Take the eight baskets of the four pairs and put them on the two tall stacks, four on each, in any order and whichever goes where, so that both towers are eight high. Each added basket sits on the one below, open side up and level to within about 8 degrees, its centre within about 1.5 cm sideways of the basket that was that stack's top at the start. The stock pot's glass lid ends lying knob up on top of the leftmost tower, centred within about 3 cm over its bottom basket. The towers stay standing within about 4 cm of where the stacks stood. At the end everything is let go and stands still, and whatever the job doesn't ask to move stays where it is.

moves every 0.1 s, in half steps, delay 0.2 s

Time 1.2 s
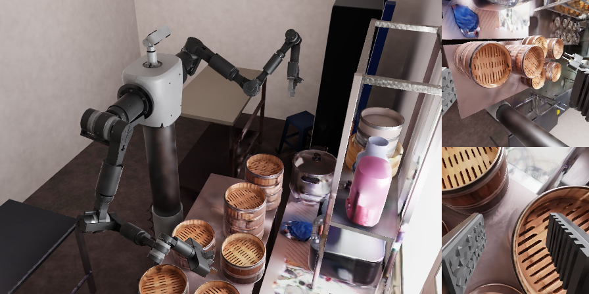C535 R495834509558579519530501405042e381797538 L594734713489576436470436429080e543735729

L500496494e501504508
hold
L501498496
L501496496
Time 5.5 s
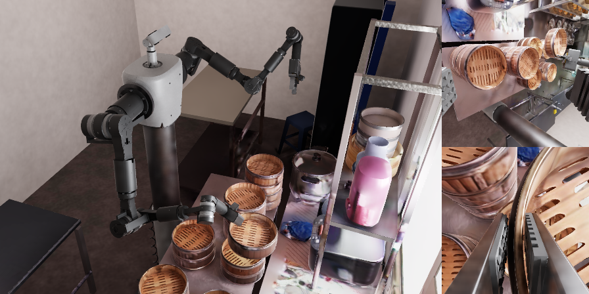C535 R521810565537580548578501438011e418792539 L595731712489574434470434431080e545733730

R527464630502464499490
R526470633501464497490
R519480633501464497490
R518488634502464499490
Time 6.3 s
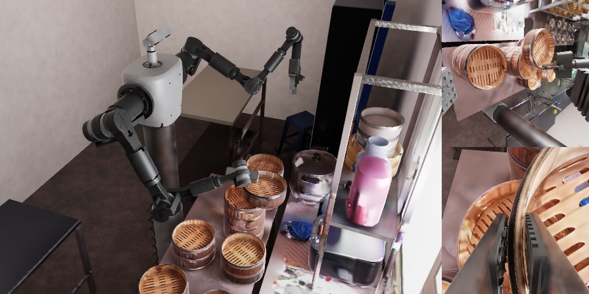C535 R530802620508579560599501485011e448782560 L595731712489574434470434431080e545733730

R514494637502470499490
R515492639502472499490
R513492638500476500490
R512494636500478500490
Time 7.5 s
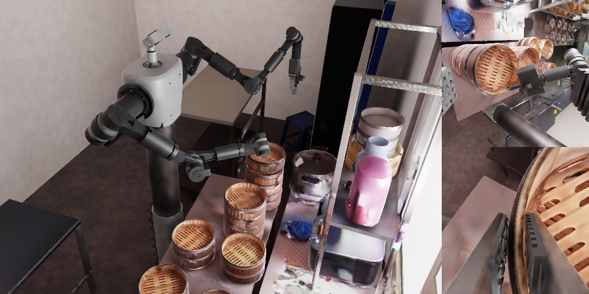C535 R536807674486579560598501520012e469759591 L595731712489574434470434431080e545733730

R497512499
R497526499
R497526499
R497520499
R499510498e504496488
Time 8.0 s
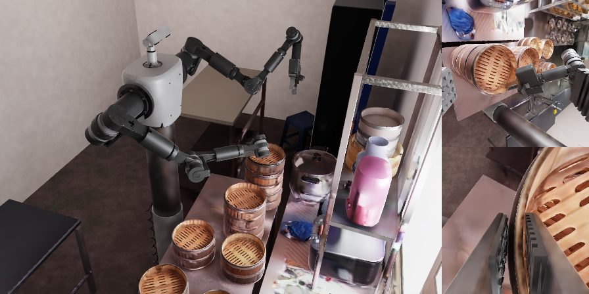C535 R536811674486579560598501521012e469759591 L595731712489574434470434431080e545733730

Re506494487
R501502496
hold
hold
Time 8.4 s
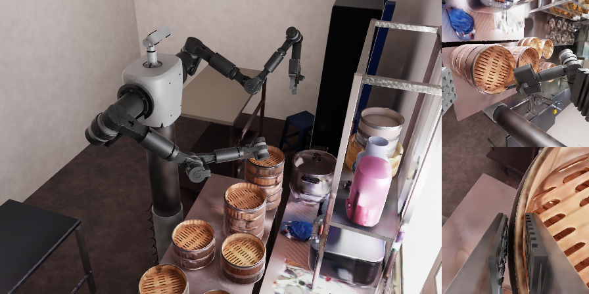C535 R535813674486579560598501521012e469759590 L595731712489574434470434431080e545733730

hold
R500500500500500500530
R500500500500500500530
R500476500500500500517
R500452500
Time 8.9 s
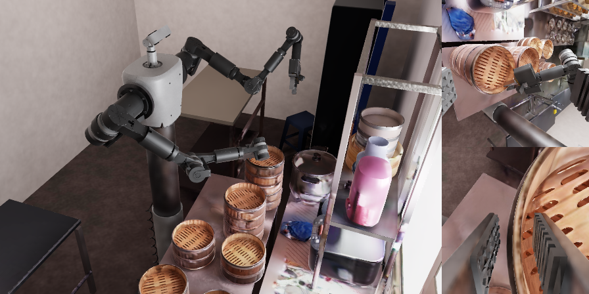C535 R535812674486579560598501521040e469759590 L595731712489574434470434431080e545733730

R501448485e510492469
R498450469499502498500e507500455
R493480420497510499500
R487504386499518498500
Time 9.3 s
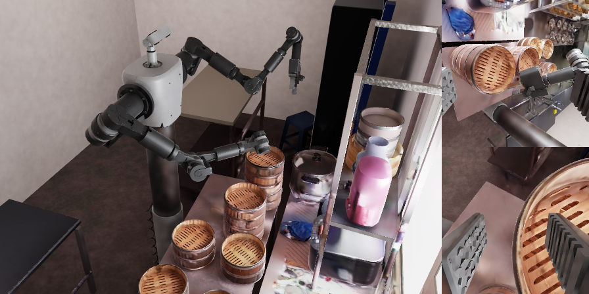C535 R535801672487578561598501520041e469760584 L595731712489574434470434431080e545733730

R482522366500524500500
R481526362498528501500
R481528362498530501500
R479528363500532500500
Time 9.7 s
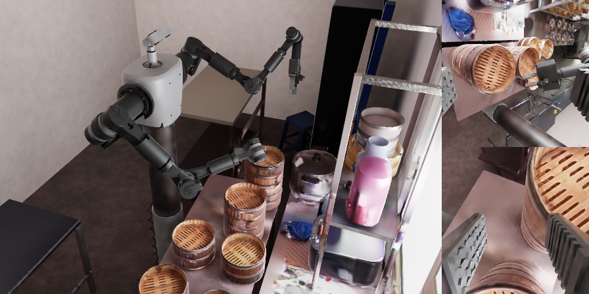C535 R532801647498578562600500504041e460771565 L595731712489574434470434431080e545733730

R479528363498536501500
R477528364498536501500
R477530364498538501500
R477532364498540501500
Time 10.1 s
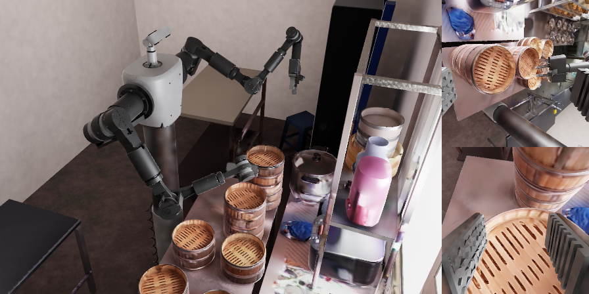C535 R528805619514578561598500478041e444780546 L595731712489574434470434431080e545733730

R476536366498540501500
R476540366499540503500e401528454
R475548369501540502500e401524465
R475554375500542500500
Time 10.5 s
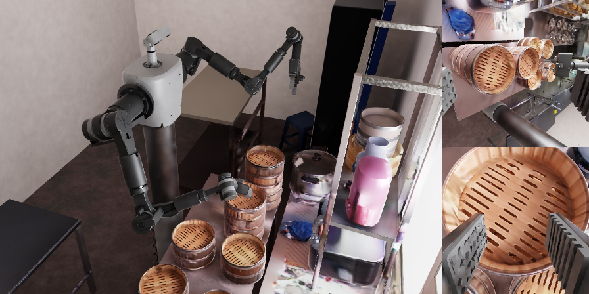C535 R524811591531579554587500450041e424786533 L595731712489574434470434431080e545733730

R469560377499540503500
R466562379499538503500
R460562381499538503500
R455564384499538503500
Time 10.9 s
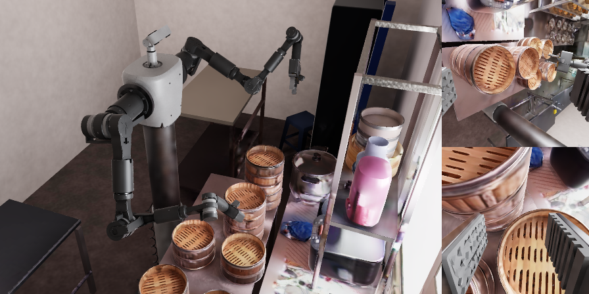C535 R521821568545578543570500429041e407790528 L595731712489574434470434431080e545733730

R450566388499536503500
R444566390501534502500
R444564388501532502500
R444562388501530502500
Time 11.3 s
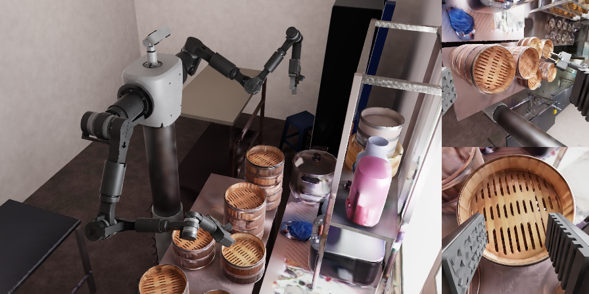C535 R513833543555578529547499412041e388791525 L595731712489574434470434431080e545733730

R443562393501526504500
R444560397499522504500
R457544422499516503500
R468532446500510500500
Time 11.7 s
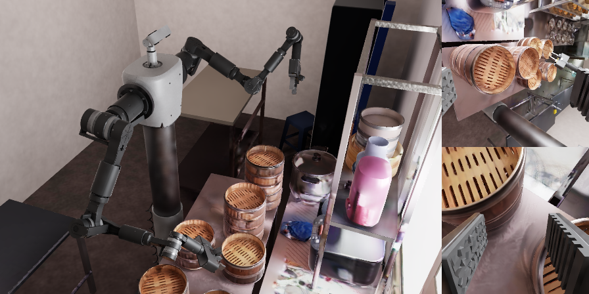C535 R501847517560579516526500403041e374790525 L595731712489574434470434431080e545733730

R484516474
R493506492
hold
Re503506508
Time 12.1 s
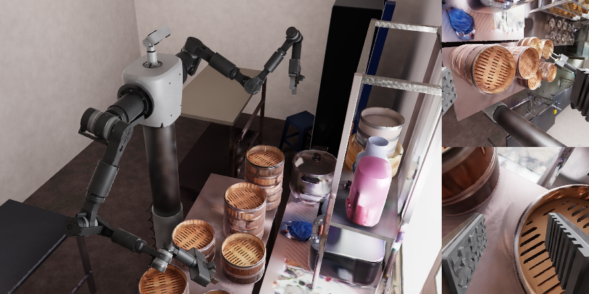C535 R497851510560579513522500402041e371789525 L595731712489574434470434431080e545733730

Re503506508
hold
hold
hold
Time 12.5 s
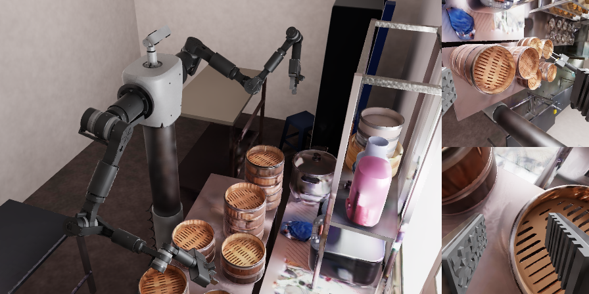C535 R497850508560579513522499402041e371790526 L595731712489574434470434431080e545733730

R498522507501500502495
R500544511501502502495
R500566511
R498584511
R499582509
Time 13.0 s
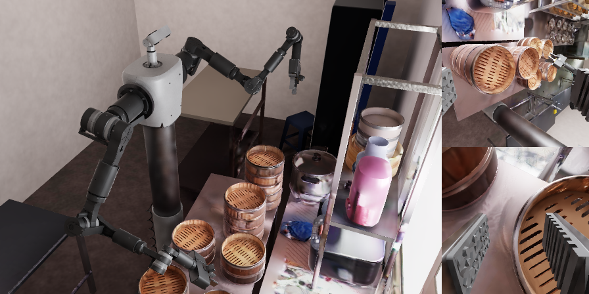C535 R496859510560579512521499402037e372791529 L595731712489574434470434431080e545733730

R499574504
R501554502
R501538504
R503516501
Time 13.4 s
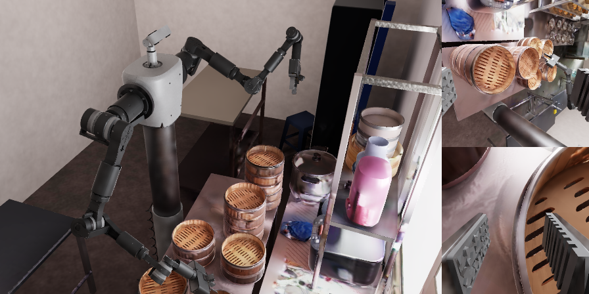C535 R496875510559580512521500402037e375794533 L595731712489574434470434431080e545733730

R503504501
hold
hold
hold
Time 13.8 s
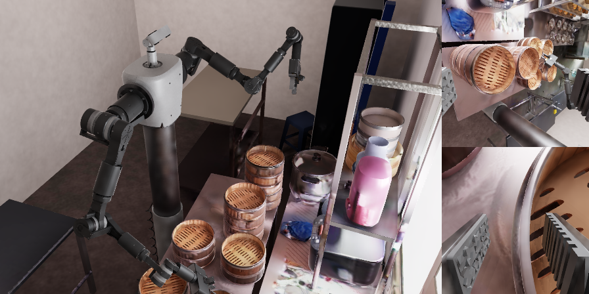C535 R496877511559579512521500402037e377795534 L595731712489574434470434431080e545733730

hold
R500500500500500500464
R500500500500500500464
R500500500500500500481
R500498500500500500489
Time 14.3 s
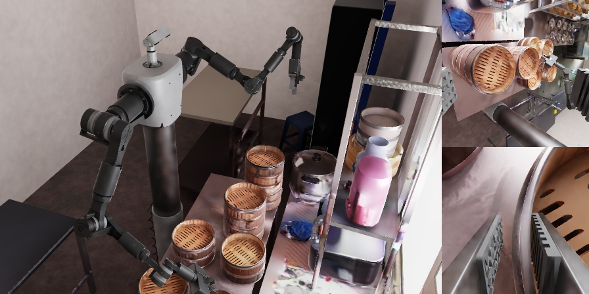C535 R496877510560579512521500402012e377795534 L595731712489574434470434431080e545733730

R500500500500500500489
R500500500500500500489
R498482501
R500464500
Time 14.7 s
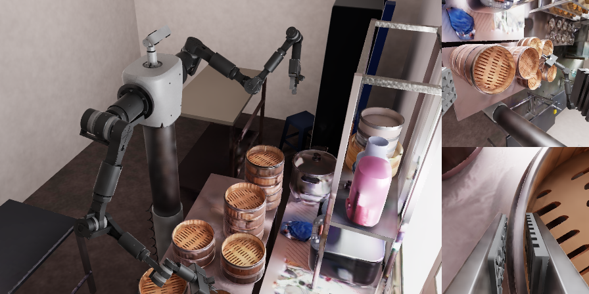C535 R496877511560579512521500402012e376794534 L595731712489574434470434431080e545733730

R507430502500494500490
R513400506500488500490
R524380513497482499490
R531374521497480499490
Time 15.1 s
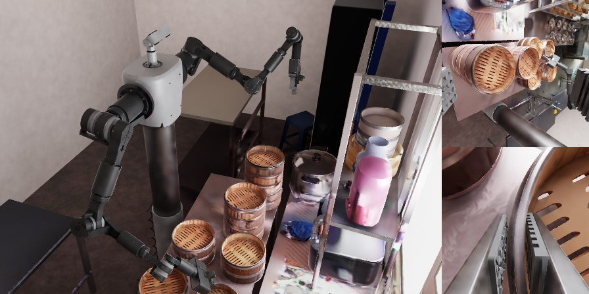C535 R497863513558580517524502403012e375792530 L595731712489574434470434431080e545733730

R539378539497476497490
R545386554497474497490
R549398572497472499490e561492481
R553406583499470498490e574496489
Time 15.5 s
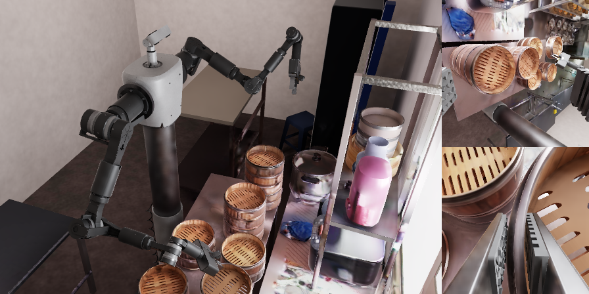C535 R504838522555580526540502409012e381788521 L595731712489574434470434431080e545733730

R555412595501470496490
R552420600499468496490
R549428608499466498490
R548432612501466497490
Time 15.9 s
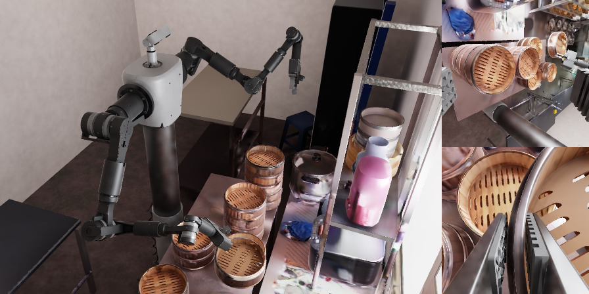C535 R513821542547580537561502420012e396786518 L595731712489574434470434431080e545733730

R543434616501466496490
R538438620501464496490
R533442624501464497490
R529446625499464498490
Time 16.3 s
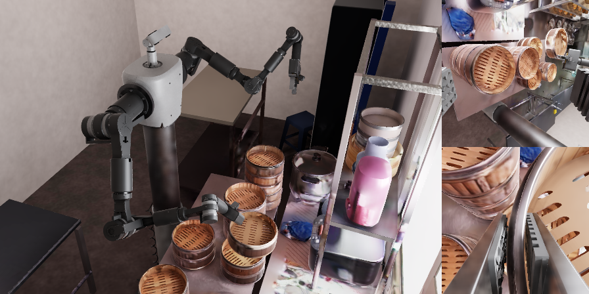C535 R520810563538580547577501436012e413784521 L595731712489574434470434431080e545733730

R528448628501464497490
R525450631501464497490
R519454633501464497490
R519456633501466497490
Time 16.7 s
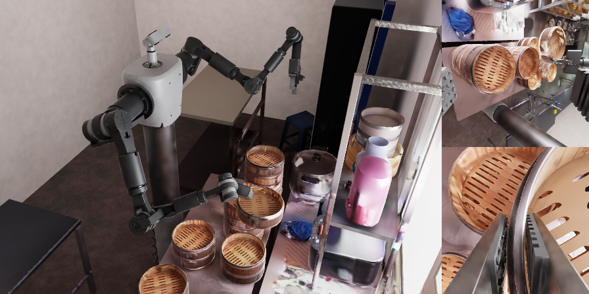C535 R526800593522579557593502462012e435780532 L595731712489574434470434431080e545733730

R518460634502466499490
R516462636502466499490e579468593
R516466636501468497490e573466599
R515468639502470499490
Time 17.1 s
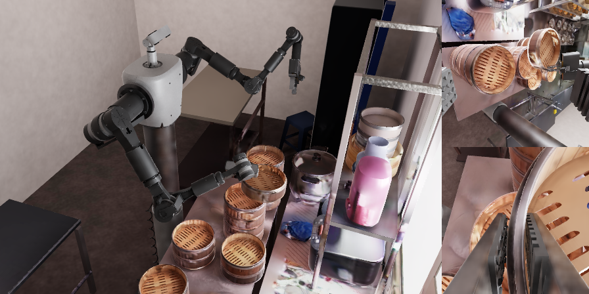C535 R529793620507579560599502487012e452774548 L595731712489574434470434431080e545733730

R513472640500472500490
R513476640501474497490
R513480640502476499490
R513484638500478500490
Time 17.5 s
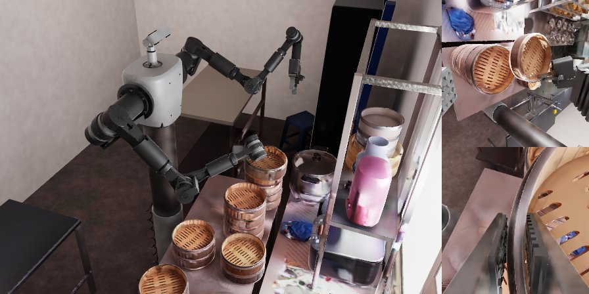C535 R532789648495579561600501508012e466765568 L595731712489574434470434431080e545733730

R509492616500482500490
R505500592502488499490
R501516551502494499490
R498530518e504492501
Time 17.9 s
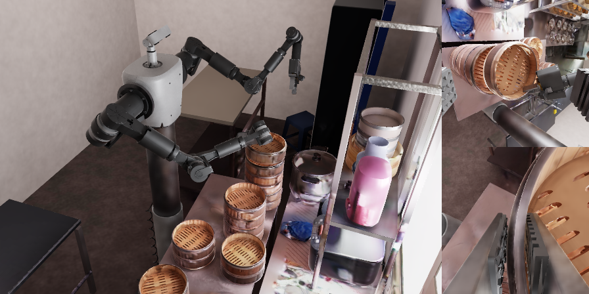C535 R535788672487579560598501520012e473755584 L595731712489574434470434431080e545733730

R499520503e505494490
R501508496
hold
hold
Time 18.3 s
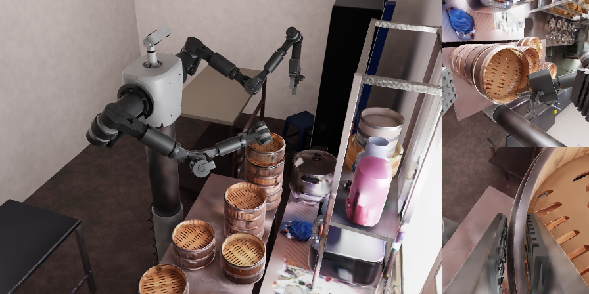C535 R534792675486579560598501521012e473753586 L595731712489574434470434431080e545733730

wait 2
R504510499
R506522500
R503524501
R500520500
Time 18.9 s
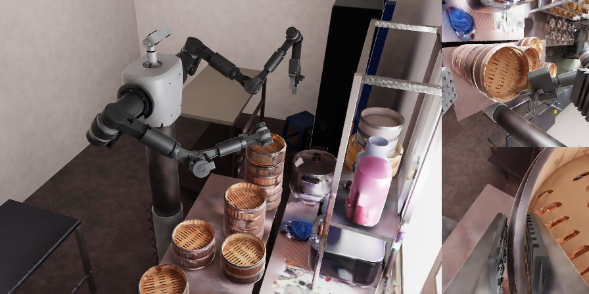C535 R535794674487579560598500521012e473753586 L595731712489574434470434431080e545733730

R500510500e504494492
Re506492492
R501502496
hold
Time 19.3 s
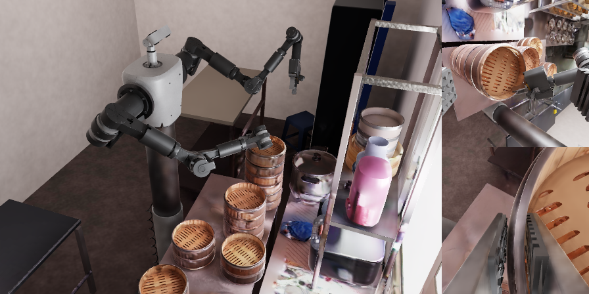C535 R535797675486578561598501521012e473753585 L595731712489574434470434431080e545733730

hold
hold
hold
R500500500500500500529
R500500500500500500529
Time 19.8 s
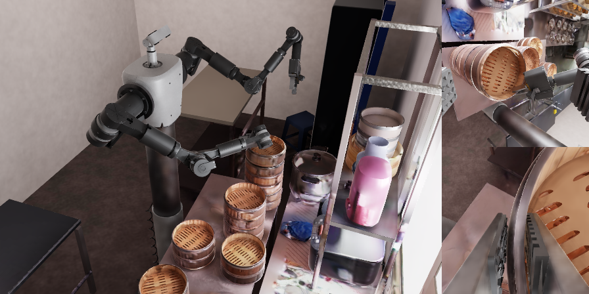C535 R535797675486579560598501521012e474753585 L595731712489574434470434431080e545733730

R500474500500500500517
R500448500
R500444481500502500500e513482472
R496450463e509490454
